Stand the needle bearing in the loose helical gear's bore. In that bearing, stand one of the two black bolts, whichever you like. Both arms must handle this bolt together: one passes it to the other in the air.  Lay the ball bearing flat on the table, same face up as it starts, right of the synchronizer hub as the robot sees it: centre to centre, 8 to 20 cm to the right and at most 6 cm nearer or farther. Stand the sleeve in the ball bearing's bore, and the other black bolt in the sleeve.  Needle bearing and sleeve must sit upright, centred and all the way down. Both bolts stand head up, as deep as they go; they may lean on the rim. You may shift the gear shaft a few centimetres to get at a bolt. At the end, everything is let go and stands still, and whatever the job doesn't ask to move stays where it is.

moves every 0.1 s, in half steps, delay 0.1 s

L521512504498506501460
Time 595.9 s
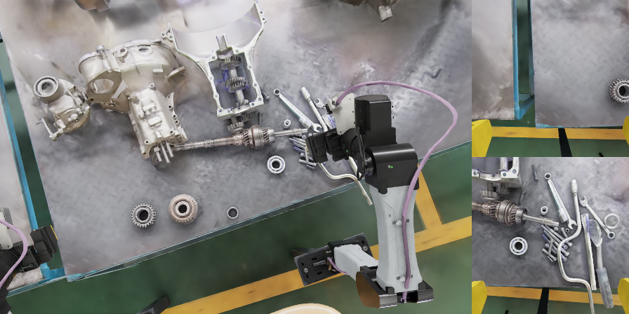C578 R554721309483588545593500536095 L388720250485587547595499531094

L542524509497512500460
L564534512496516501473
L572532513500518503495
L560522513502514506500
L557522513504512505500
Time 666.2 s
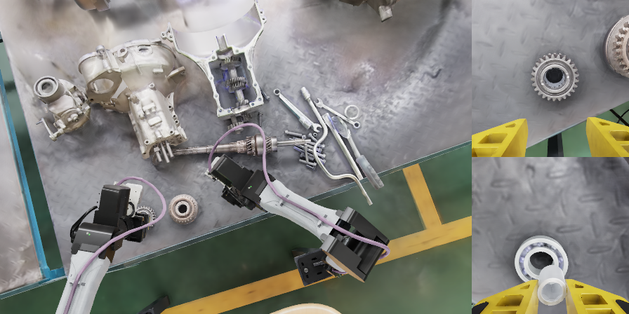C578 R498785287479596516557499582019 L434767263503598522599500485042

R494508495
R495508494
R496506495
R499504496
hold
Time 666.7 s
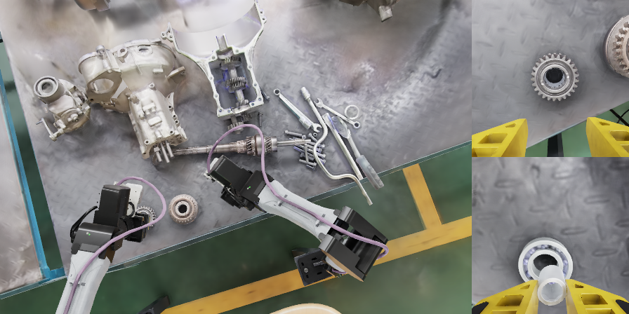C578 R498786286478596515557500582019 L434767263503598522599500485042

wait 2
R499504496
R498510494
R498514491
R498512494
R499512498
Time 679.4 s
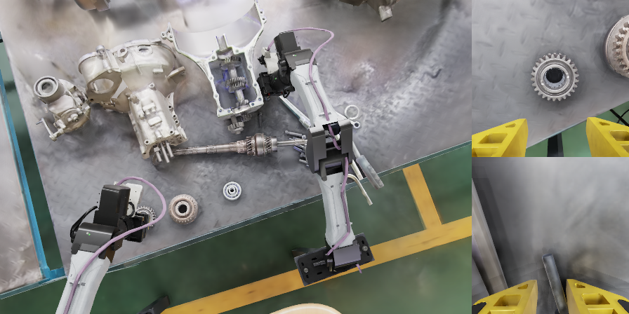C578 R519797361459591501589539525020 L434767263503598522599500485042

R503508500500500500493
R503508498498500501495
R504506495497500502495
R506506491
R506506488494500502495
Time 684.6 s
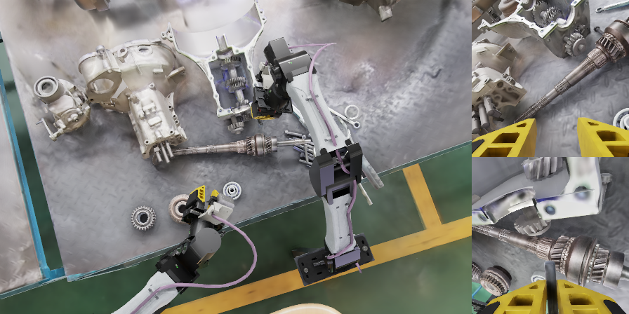C578 R514767331462591481592539501007 L483761282512536593584546471029

R439428458504512519500 L491482512509496496500
R433428457506512521500 L490488510508496497500
R430430457503514520500 L490492507506496498500
R428436444500516520500 L495494504
R435430456503512520500
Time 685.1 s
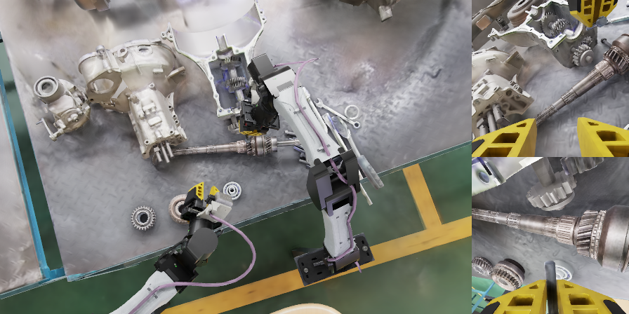C578 R505769320462589476592537492007 L482758284512531594586545475029

R434430455501512522500
R432432456500514523500
R429436445497514522500
R435434453498512521500
R438430461501512522500
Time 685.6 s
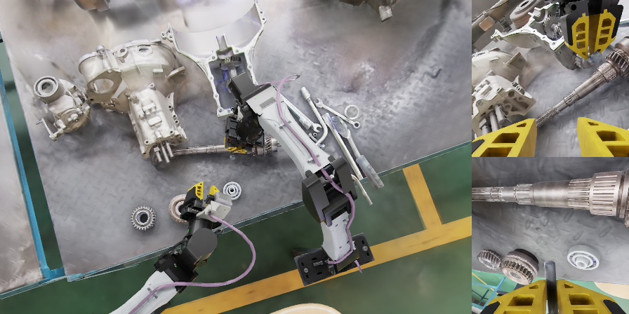C578 R495771309461587470592536485007 L481757284511530595586545476029

R446428471502512523500
R452430473502512523500
R454428475504510522500
R457428480504508522500
R461428484504506522500
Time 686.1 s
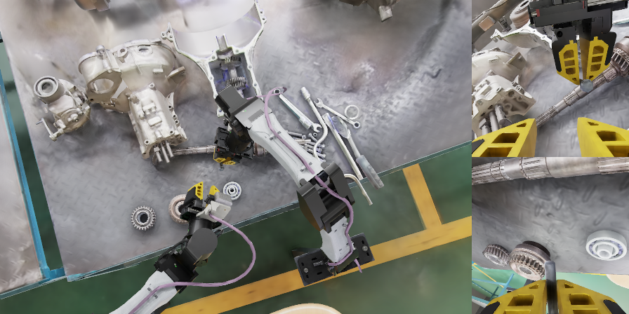C578 R489771302460586468591535478007 L481757284511530595586545476029

R465428486504506522500
R468428487504504522500
R468430484506504521500
R468428484507504522500
R470428487507502522500
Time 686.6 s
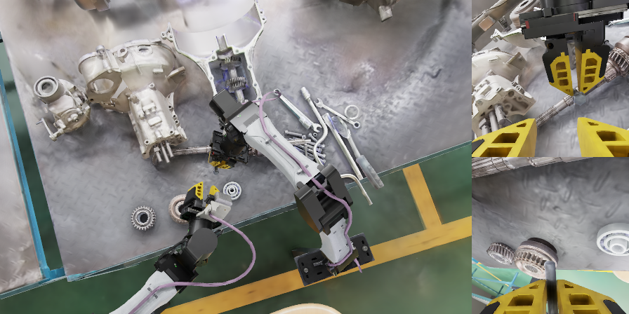C578 R486772299459585467591534475007 L481757284511530595586545476029

R475426494507502522500
R477424500508502524500
R479426498510502523500
R480426500508500521500
R482426499508500521500
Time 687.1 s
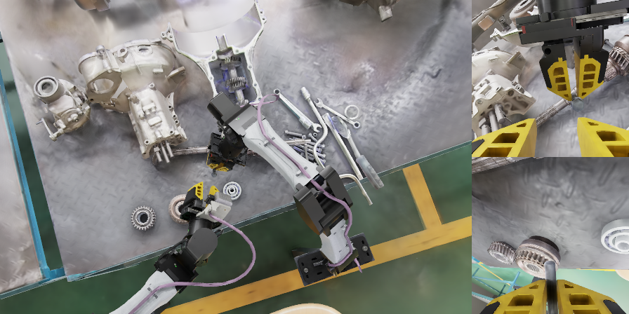C578 R485772298458584467590535474007 L481758284511530595586545476029

R482430499509500518500
R486444501508500517500
R490464503506500511500
R494488502
R498504501
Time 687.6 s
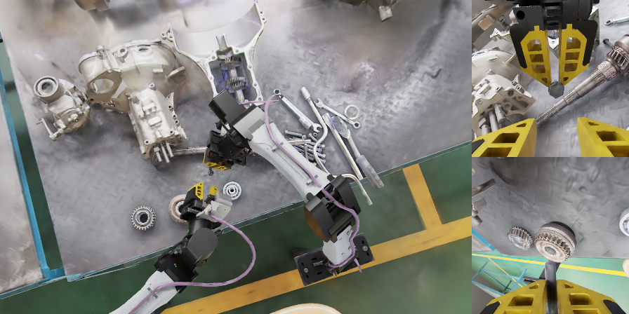C578 R483762298450581470586544475007 L481758284511530595586545476029

R501508502
R501508502
R501508502
R501510502
R501510502
R501510502
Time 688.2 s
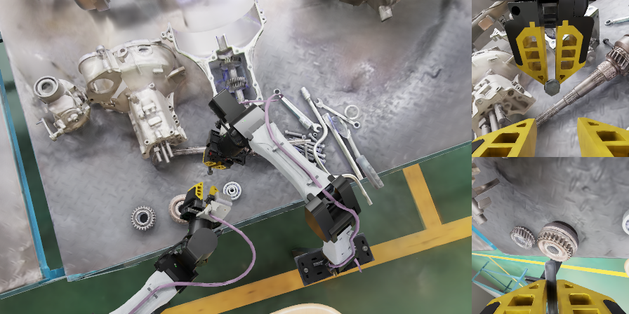C578 R482761298449581471586545475007 L481758284511530595586545476029

R500510500
R501510502
R501508502
R501506502
hold
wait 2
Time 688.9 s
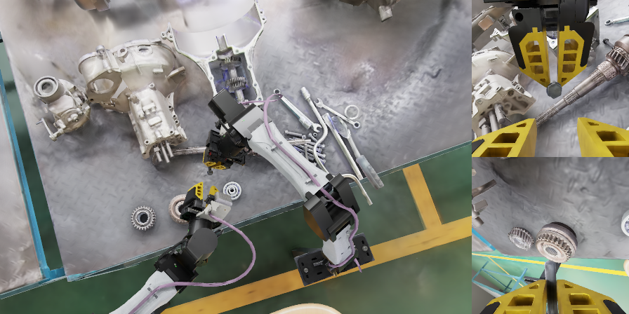C578 R482762298450581470586544475007 L481758284511530595586545476029

L505500516
L507500530
L510496533
L505492534
L503490530
L503494528
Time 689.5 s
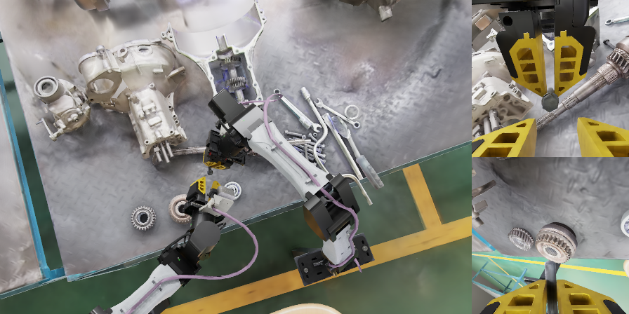C578 R482762298450581470586544475007 L483759288511531594585546475029

L502494526
L502492519
L502492519
L501492522
L500494520
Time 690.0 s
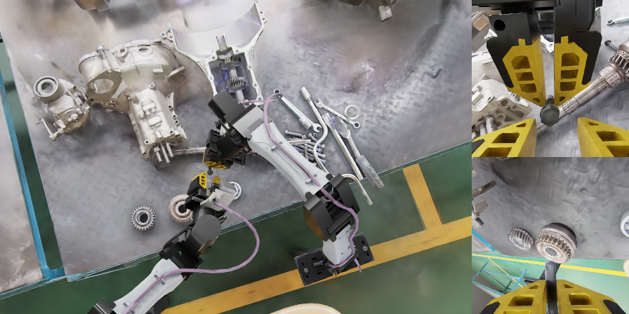C578 R482762298450581470586544475007 L483760291511532594585546475029

L499490516
L500486510
L502484509
L500484507505500496500
L500484507
L500484507
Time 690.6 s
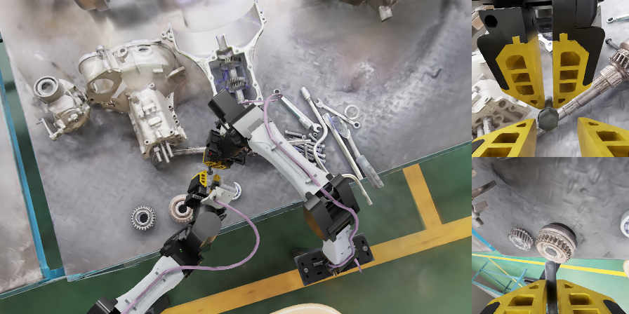C578 R482762298450581470586544475007 L483761292511532594585546474029

L499486506502498496471
L500492503502500496471
L500496500502500499488
L500498500502500499488
L500498500502500499488
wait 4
R500500497500500500514
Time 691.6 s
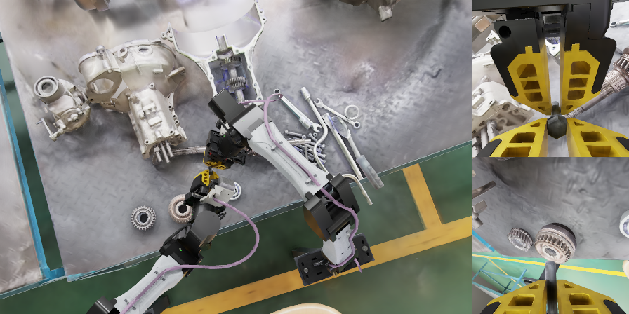C578 R483762298450582470587544475007 L483759293510531595585546476012

R500500497500500500512
R500500497500500500507
L498506497
L496510495
L496510495
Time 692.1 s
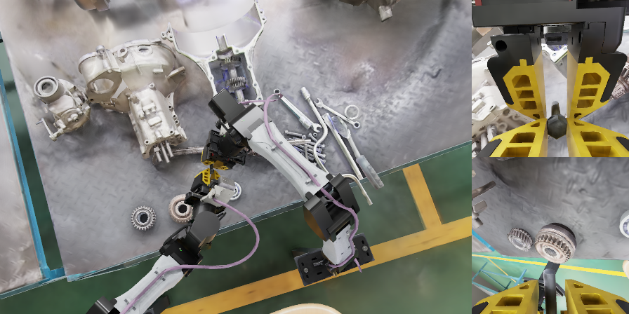C578 R482762298450582470587544475019 L484758294512529595586544476012

R515488506 L488508477494500502490
R529474516 L479506458492498503490
R548480534506500498500 L459510448482494499490
R563490551513500498500 L448502451474490495490
R560502547515500496500 L452498463474490492490
R563512548521498494500 L454512465470490493490
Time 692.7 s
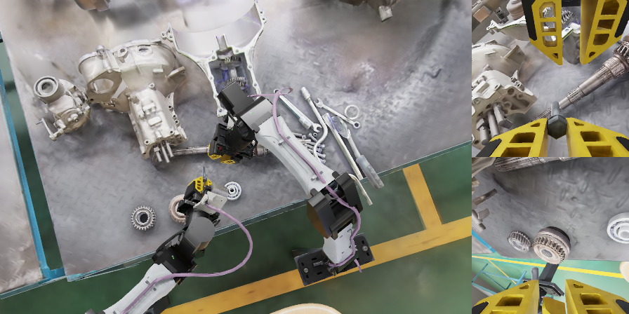C578 R489761304450582473586544475019 L478758287509537593587542474012

R565520547524496492500 L448528467465490494490
R570526550526496491500 L445532466462490493490
R573522558530498493500 L444526465464488492490
R575518567535498494500 L447522462463488490490
R571516565535498494500 L450518463464490489490
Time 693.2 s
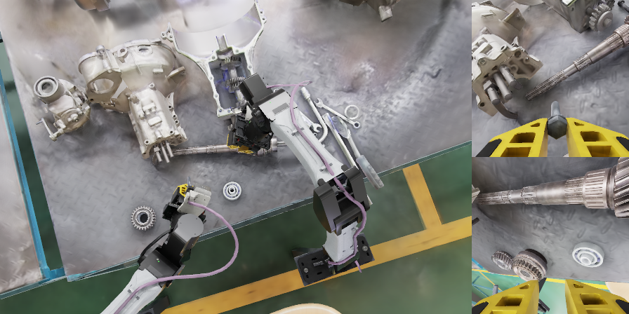C578 R502768312455587480589541478019 L467763282505554584590534473012

R569516569536496495500 L451516464464490489490
R569518569536496495500 L450510467464490489490
R569518569535496494500 L454506469467490490490
R567522567537498492500 L455504466467490490490
R563524571537496492500 L455506464466490488490
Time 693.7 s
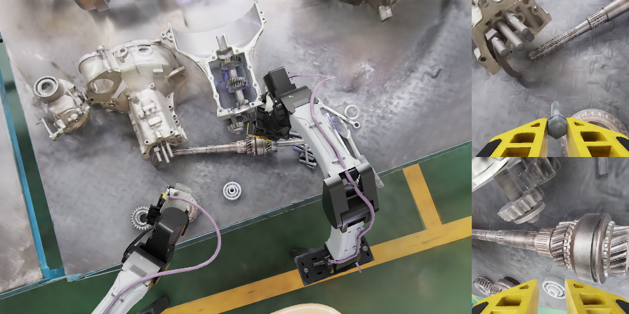C578 R514774322457590492590541484019 L458767278502569572593525474012

R560526567537498492500 L455506464467490490490
R536540565538498491500 L454506462466490488490
R515560556537498490500 L453506460464490489490
R497564550536498491500 L457502462467492490490
R494542542528498494500 L456504461467492490490
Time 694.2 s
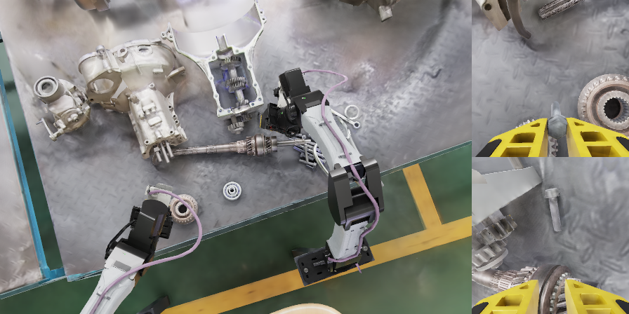C578 R522783330461592506591539490019 L447771273501582557596515477012

R495522536522500496500 L460504460467492490490
R500510530515500496500 L464504462468494491490
R502512519509500496500 L476500468475496494490
R504512512505500496500 L484506472478498494490
R504514509 L486512475476500495490
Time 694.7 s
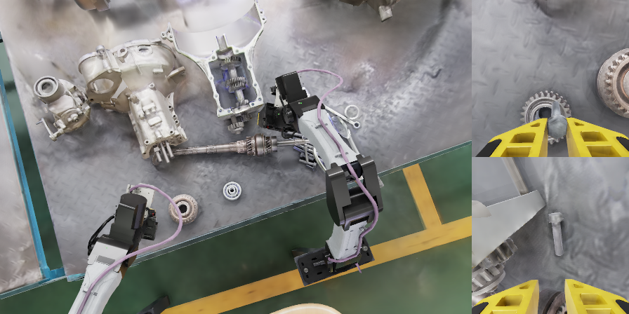C578 R521785334462591515592539494019 L439772269502590543598506482012

R504512505 L486514478479500496490
R504510502 L488512481480498497490
R503506500 L490512480480500497490
L490510483480500497490
L488510484482498496490
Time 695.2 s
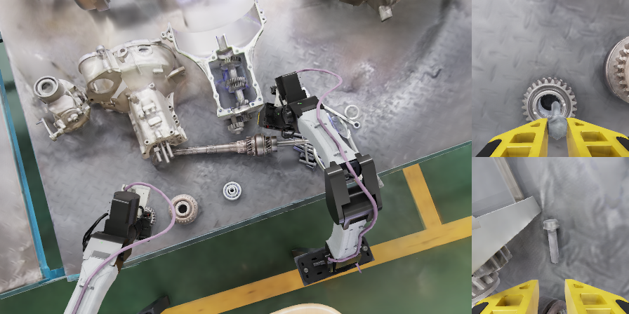C578 R521787335463592516592538495019 L436775267504594534599502484012

L494506485486500498490
L498502487489500498490
L502500489490502500490
L500498490493502500490
L500498490493502500490
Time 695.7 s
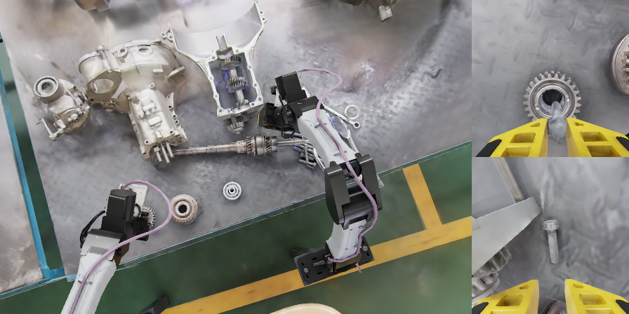C578 R521787335463592516592538495019 L435776266504595531599500485012

L500498490493502500490
L500498493
L501500494
L499502496
L499502496
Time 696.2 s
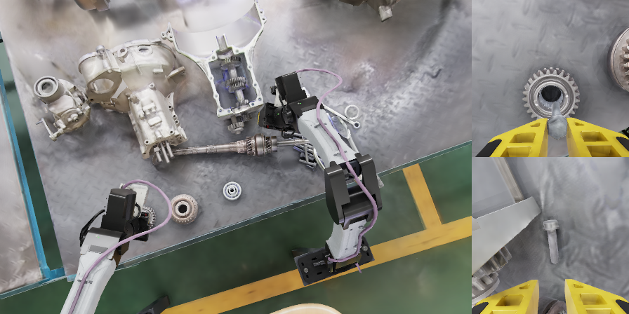C578 R521787335463592516592538495019 L435776265504596529599500484012

hold
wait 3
L495514504
L492528506
L492540506
L494548502
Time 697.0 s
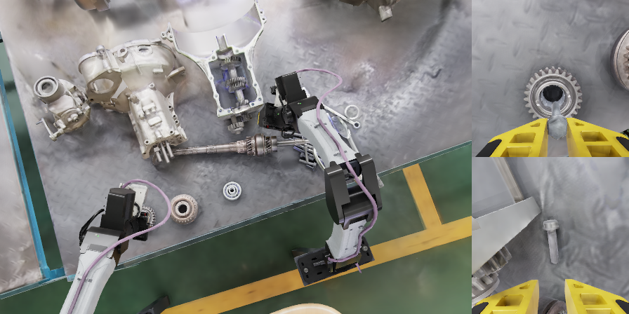C578 R521787335463592516592538495019 L434778266504596528599500485012

L499542498
L500534500
L500528500
L500530497
L499530496
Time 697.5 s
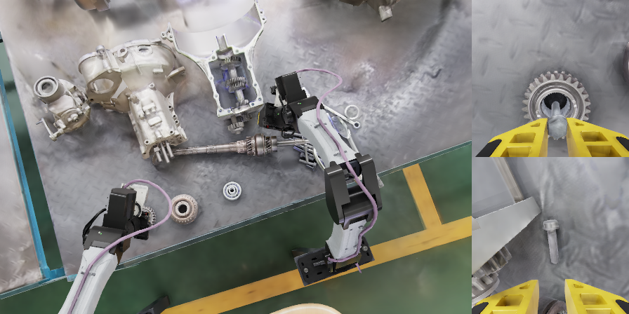C578 R521787335463592516592538495019 L434783266504596528599500484012

L499530496
L499528496
L499526496
L500522493
L500516493
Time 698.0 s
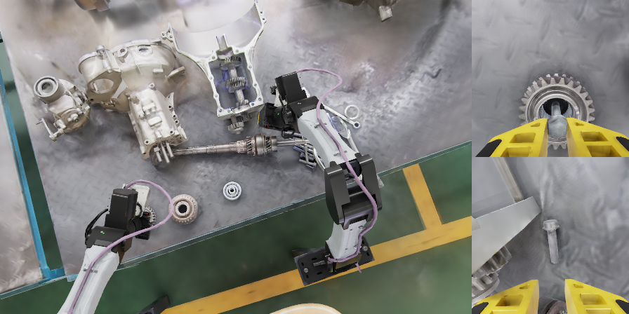C578 R521787335463592516592538495019 L434786266504596528599500484012

L500514493
L500512493
L498514491
L498512491
L499508496
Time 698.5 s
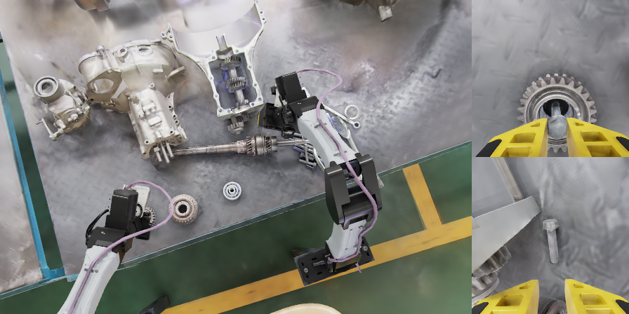C578 R521787335463592516592538495019 L434787266504596528599500484012

hold
hold
hold
hold
L499500498500500500514
